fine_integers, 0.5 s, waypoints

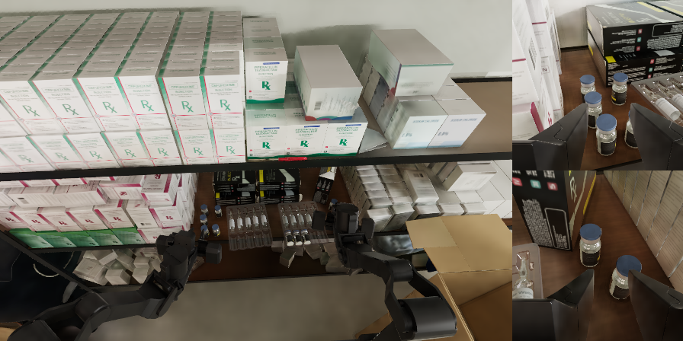R 419 -348 71, 81 -25 -53, -27 -96 5, 24. L 364 124 105, 94 -19 -29, -21 -98 -2, 29. Camera -44 -36 853, 66 -4 -75, -6 -100 0
41852,-34761,7115,25876,-3173,14247,2356,36389,12403,10494,24215,-2777,18062,2911

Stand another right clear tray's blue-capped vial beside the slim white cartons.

41472,-33430,7202,26960,-2723,12560,2325,35193,12786,12617,25084,-2756,16898,6843
